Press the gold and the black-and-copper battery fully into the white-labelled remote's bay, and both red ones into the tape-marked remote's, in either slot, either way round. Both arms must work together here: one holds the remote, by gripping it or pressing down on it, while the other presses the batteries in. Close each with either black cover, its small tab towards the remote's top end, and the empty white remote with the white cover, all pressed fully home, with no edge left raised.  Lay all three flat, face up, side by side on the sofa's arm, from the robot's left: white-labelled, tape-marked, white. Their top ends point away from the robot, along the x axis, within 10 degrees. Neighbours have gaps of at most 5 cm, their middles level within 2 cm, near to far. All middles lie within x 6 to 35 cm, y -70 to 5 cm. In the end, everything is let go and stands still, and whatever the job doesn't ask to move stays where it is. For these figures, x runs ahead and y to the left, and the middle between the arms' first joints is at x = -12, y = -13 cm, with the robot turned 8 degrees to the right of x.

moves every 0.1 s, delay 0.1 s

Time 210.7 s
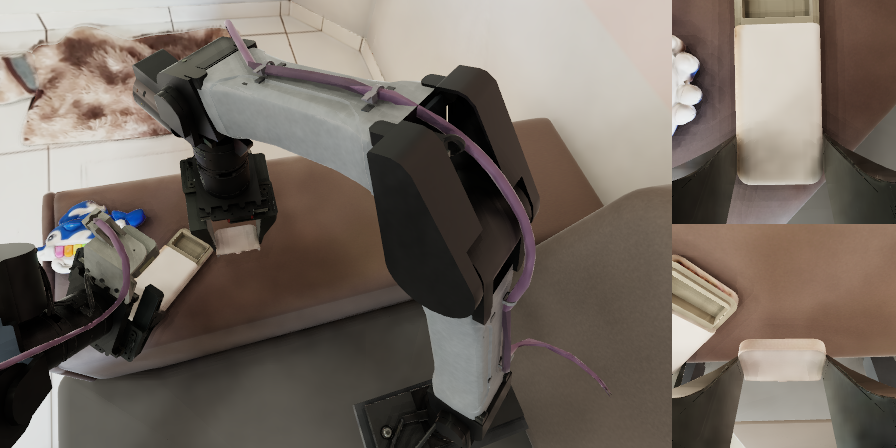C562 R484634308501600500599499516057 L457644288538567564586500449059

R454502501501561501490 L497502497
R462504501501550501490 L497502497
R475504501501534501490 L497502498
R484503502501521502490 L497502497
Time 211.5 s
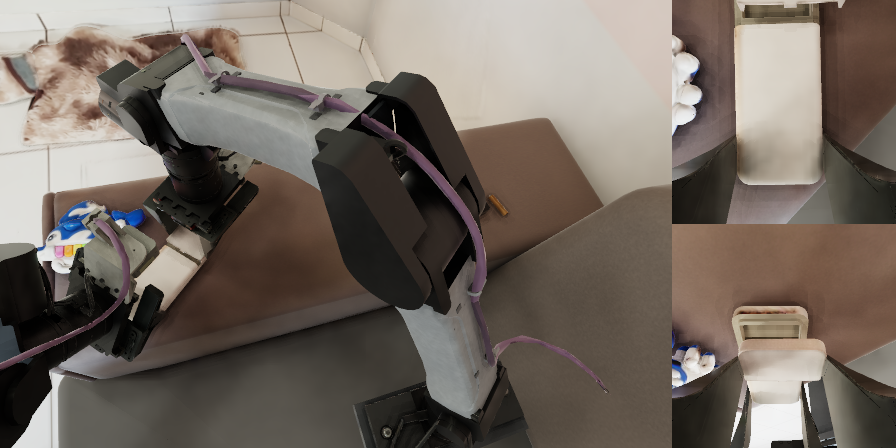C562 R471637308502600499587498450058 L457644288538567564586500449059

R493498500 L497502497
R493498500 L497502498
R493497500 L497502497
R494497501 L497502497
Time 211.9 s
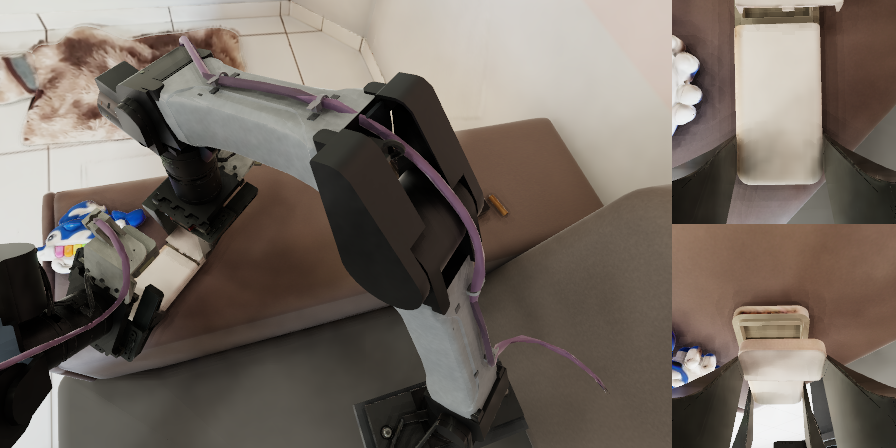C562 R470638308502600499586498449058 L457644288538567564586500449059

R496497501 L497502498
R499499501 L497502498
L497502497
L497502497
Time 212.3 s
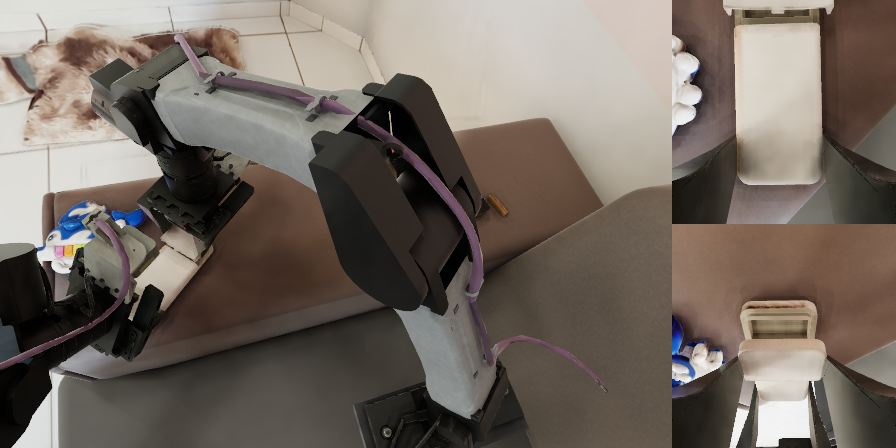C562 R469637308501600500586499449058 L457644288538567564586500449059

R502502502 L497502497
R503503505500501500490 L497502498
R504507506 L497502498
R505512507500500500490 L497502497
R506514504 L497502497
R509516501 L497502497
R512518500498500497490 L497502497
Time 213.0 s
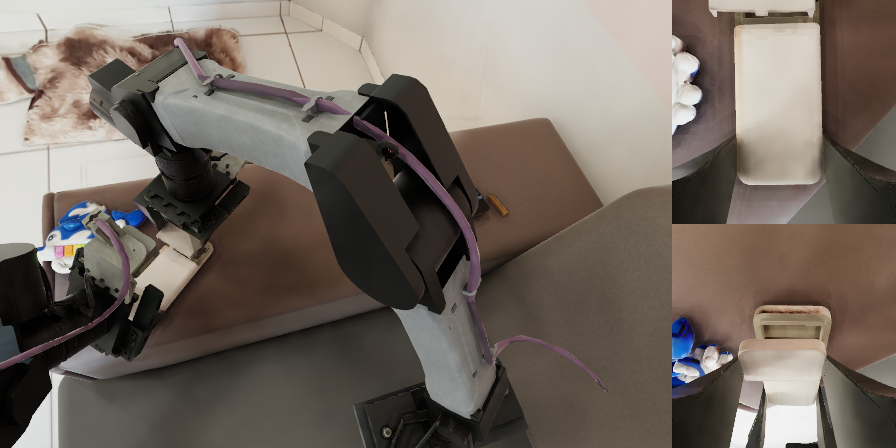C562 R467638309498600502586502449058 L457644288538567564586500449059

R512518500498499497490 L497502497
R516522499497499494490 L497502497
R520527497497499492490 L497502498
R528535494495499488490 L497502498
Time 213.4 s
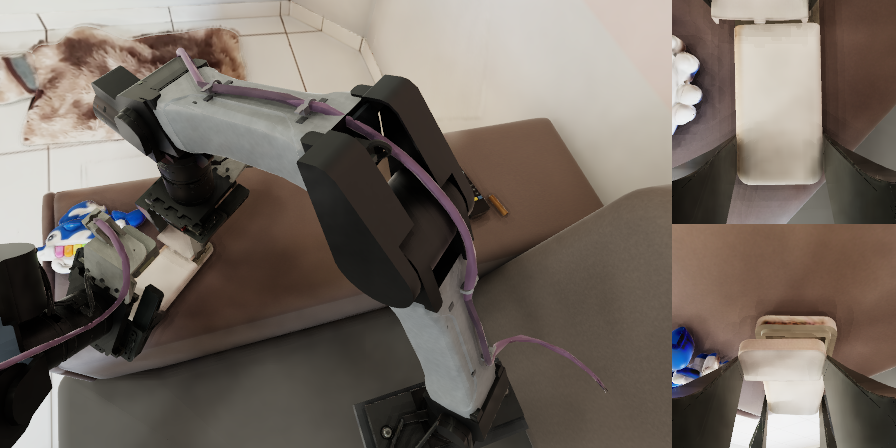C562 R466641310497600503586504449058 L457644288538567564586500449059

R536542491494499484490 L497502497
R539547490494499482490 L497502497
R542551489494499480490 L497502497
R542551489494499480490 L497502497
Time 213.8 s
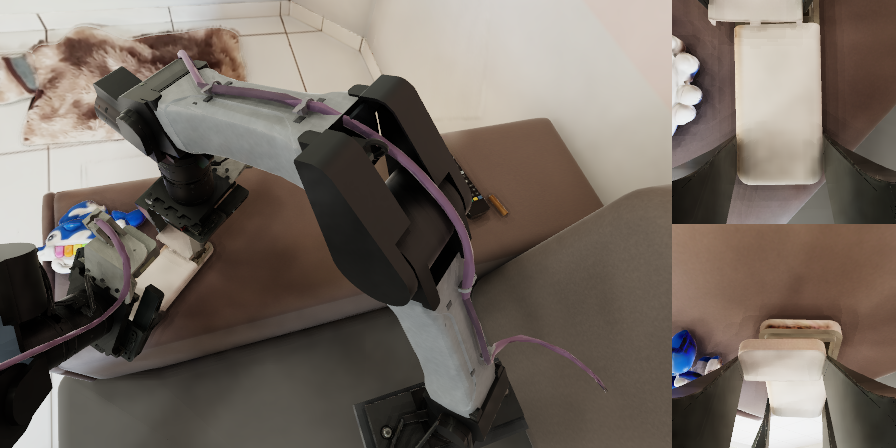C562 R466642310497600502586504449058 L457644288538567564586501449059

R542550490495499480490 L497502497
R542550490495499480490 L497502497
R542549491496499480490 L497502497
R542549491496499480490 L497502497
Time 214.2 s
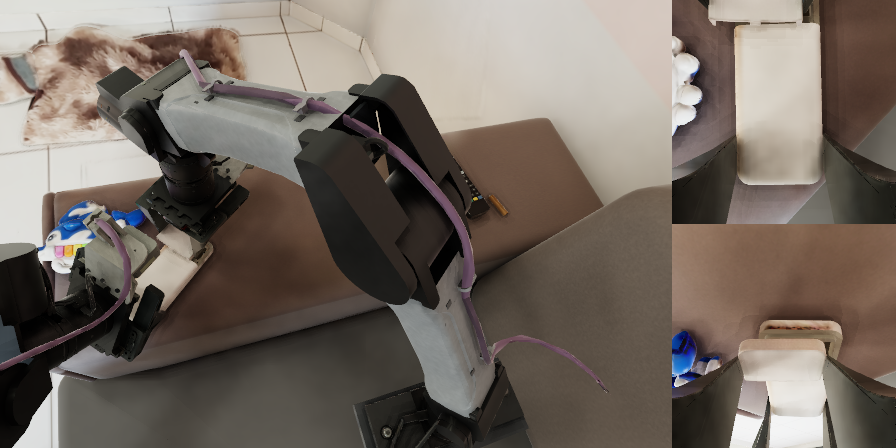C562 R466642310496600501585504448058 L457644288538567564586501449059

R542549491496499480490 L497502497
R542549491496499480490 L497502497
R542549492496499480490 L497502497
R542549491496499480490 L497502497
R542549492496499480490 L497502497
R536540493496499483490 L497502497
R531532496497499486490 L497502497
R523515497498499491490 L497502497
R515499499499499495490 L497502497
R514491498499499495490 L497502497
R514484499500499496490 L497502497
R512485501500499497490 L496502498
R510485502 L496502498
R506486504 L496502498
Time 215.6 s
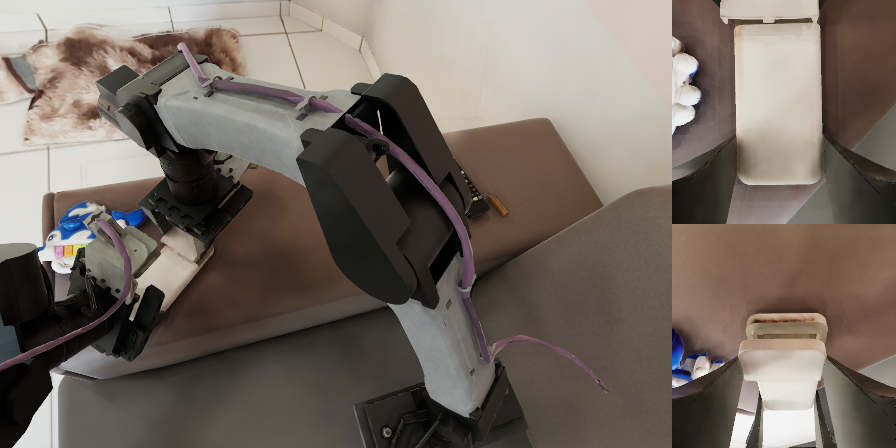C562 R469640308500600498585499448058 L458644288538567564586501448059

R504487506503499501490 L496502498
R504488506503499501490 L496502498
R505488505503499500490 L497502498
R505488505503499500490 L497502498
R505488506503499501490 L496502498
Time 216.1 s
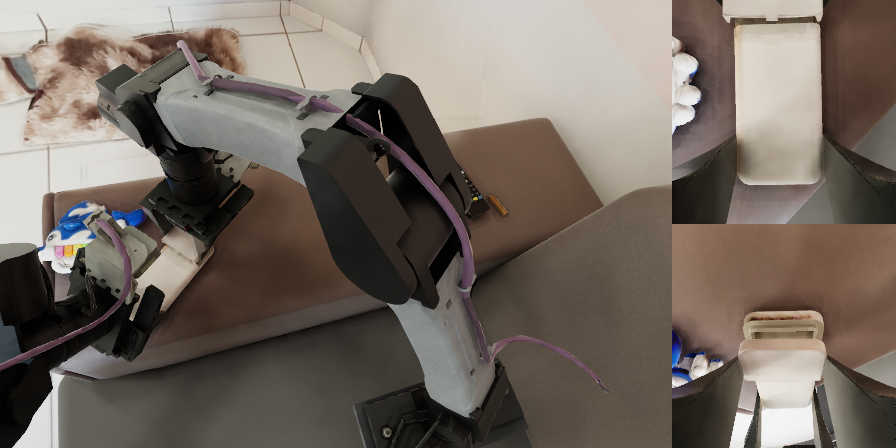C562 R469640308501600498585498448058 L458644288538567564586501448059

R503489505503499501490 L496502498
R502489504502499501490 L496502498
R502492503 L496502498
R500496502 L496502498
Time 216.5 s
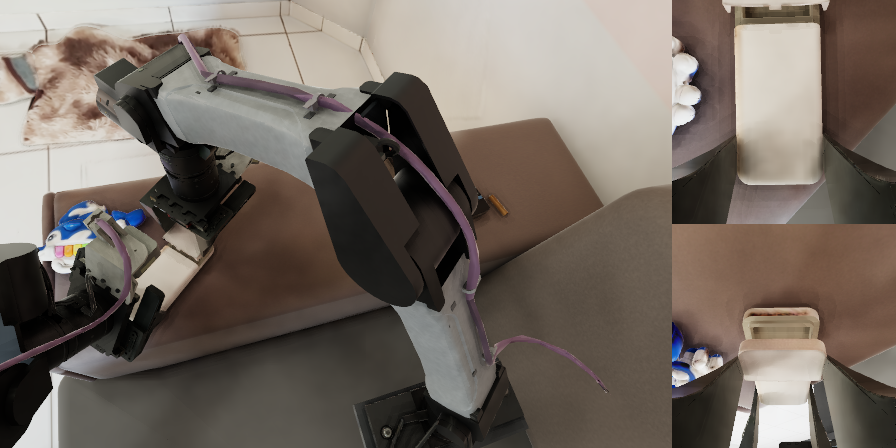C562 R470638309501600500586499449058 L458644288538567564586501448059

L497502498
L497502498
L497502498
L497502498
R500501500 L497502498
R501503499 L497502498
R501506499 L498502498
R502510499500501500490 L498502498
R503513498 L498502498
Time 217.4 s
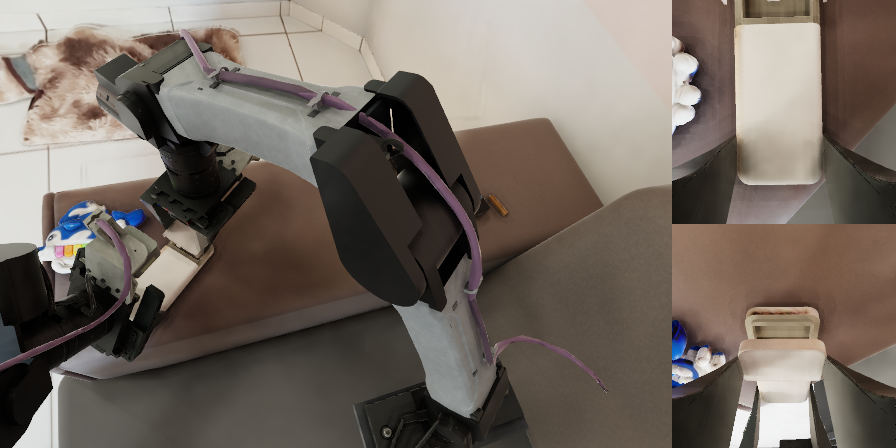C562 R470637310501600500586500449058 L457644288538567564586500448059

R504515497 L497502498
R505513497 L497502498
R504512497 L497502498
R504511497 L497502498
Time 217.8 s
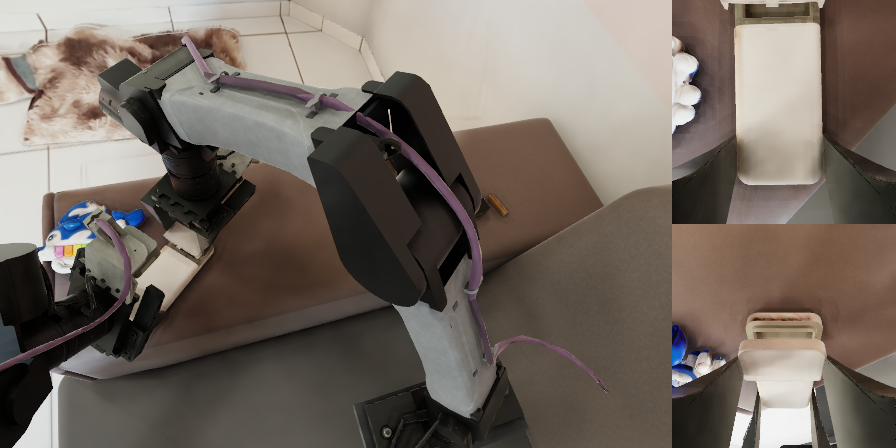C562 R469639310500600501586500449058 L457644288538567564586500449059

R504510497 L498502498
R504510497 L498502498
R504509497 L498502498
R504509497 L498502498
R504508498 L498502498
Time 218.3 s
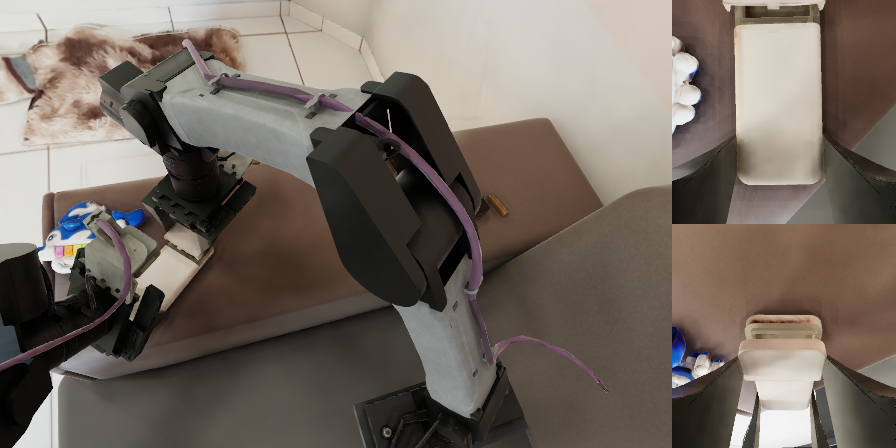C562 R470639309500600501586500449058 L457644288538567564586500449059

R502506499 L497502498
R501504500 L497502498
R501503500 L498502498
R501503500 L498502498
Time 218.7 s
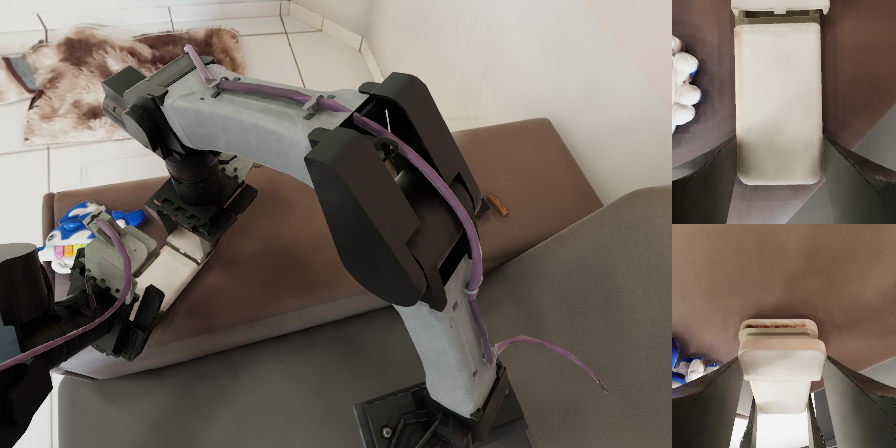C562 R470640309501600500586499449058 L457644288538567564586500449059

R501502500 L498502498
L497502498
L498502498
L498502498
L498502498
L497502498
L497502498
L498502498
L498502498
L498502498
L498502498
L498502498
L497502498
R499502499 L497502498
R498503499 L498502498
R497505499 L498502498
R496506499 L498502498
R496508499 L498502498
R497509499 L498502498
R498508499 L498502498
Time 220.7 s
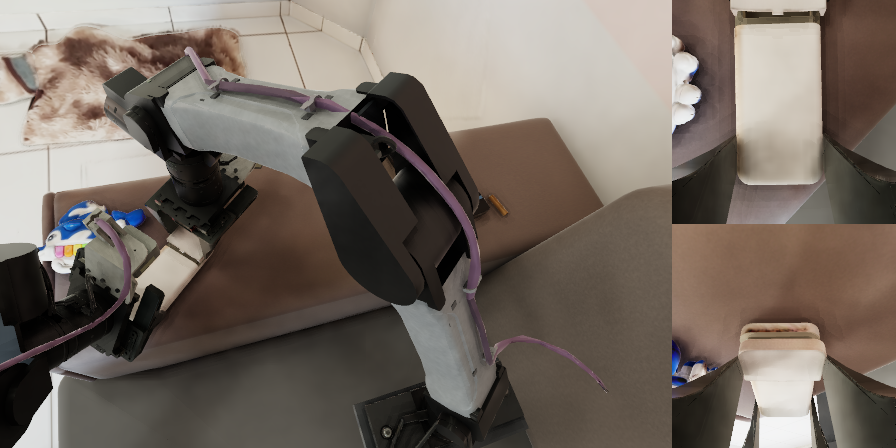C562 R470641309500600500586500448058 L457644288538567564586500449059

R499509498 L498502498
R500509498 L498502498
R501509498 L498502498
R501508498 L498502498
R501508498 L497502498
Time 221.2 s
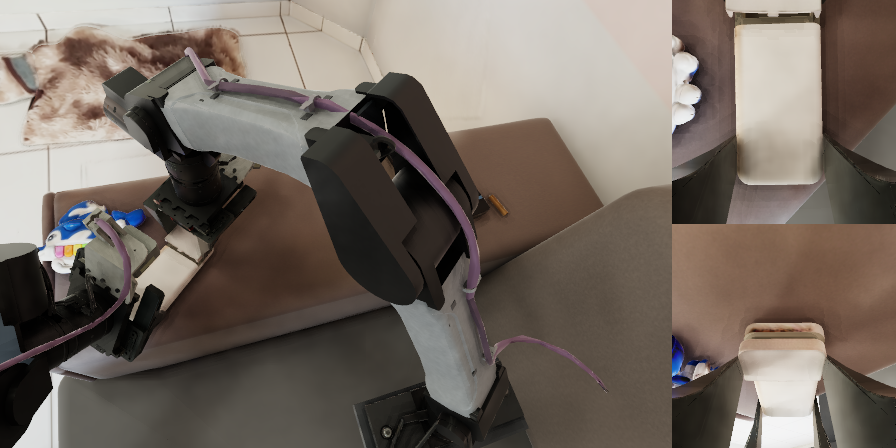C562 R469641310499600500586501448058 L457644288538567564586500449059

R502508499 L497502498
R502508500 L498502498
R502507500 L498502498
R502504500 L498502498
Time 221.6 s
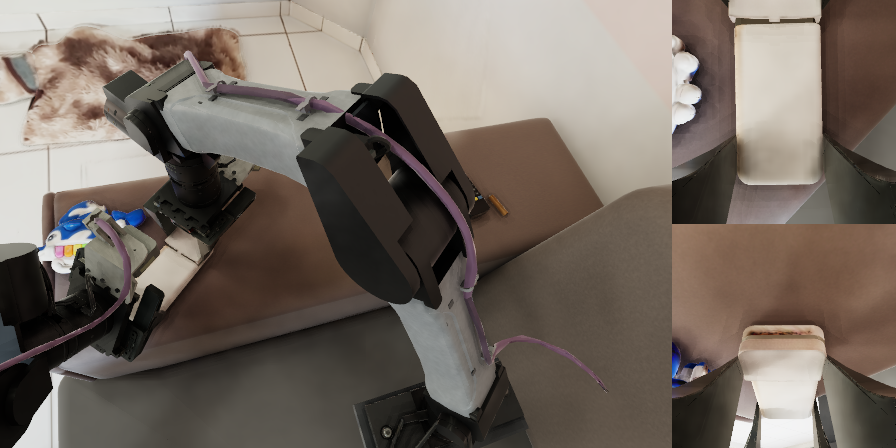C562 R469642309500600499586500448058 L457644288538567564586500449059

R502504501 L498502498
R503504501 L498502498
R503503501 L498502498
R504502502 L498502498
R504502502 L498502498
R504502502 L498502498
R504502501 L498502498
R503502501 L498502498
R503502501 L498502498
R503502501 L498502498
R504502501 L498502498
R503502501 L498502498
R503502500 L498502498
R503501501 L498502498
R504502501 L498502498
R505504500 L498502498
R506506500500499498490 L498502498
R510511499500499495490 L498502498
R514517498499500493490 L498502498
R518524497499500491490 L498502498
